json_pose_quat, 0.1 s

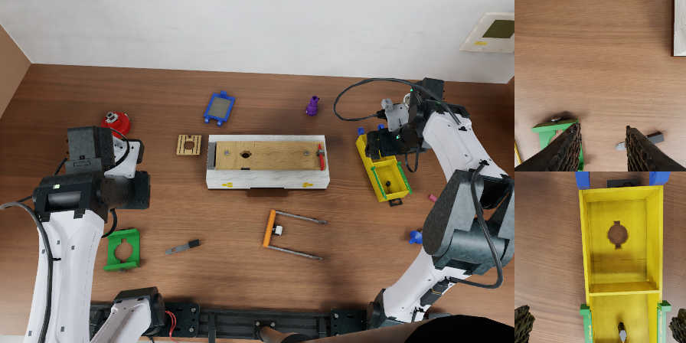R 415 -297 110, 28 5 -96, 19 -98 0, 86. L 237 277 204, 43 1 -90, 2 -100 0, 27. Camera -32 33 836, 45 0 -89, 3 -100 2
{"right": {"position": [0.415, -0.297, 0.110], "rotation": [0.014, -0.985, -0.092, -0.145], "gripper": 0.086}, "left": {"position": [0.237, 0.277, 0.204], "rotation": [0.001, -0.976, -0.010, -0.218], "gripper": 0.027}}

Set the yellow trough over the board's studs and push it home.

{"right": {"position": [0.422, -0.310, 0.099], "rotation": [0.019, -0.984, -0.114, -0.133], "gripper": 0.087}}
